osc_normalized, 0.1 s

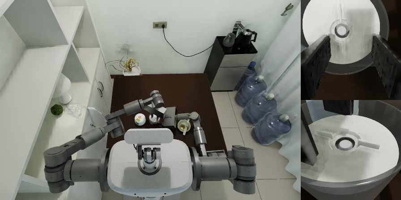R 490 -37 39, 16 90 -41, 98 -18 -1, 88. L 476 -35 81, -1 -1 -100, -53 -85 1, 39. Camera -175 -11 1306, 56 1 -83, -1 -100 -2

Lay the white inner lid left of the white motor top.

[0.000, 0.000, 0.000, 0.000, 0.000, 0.000, -0.74, -0.001, -0.003, 0.009, -0.008, 0.003, 0.002, 0.34]
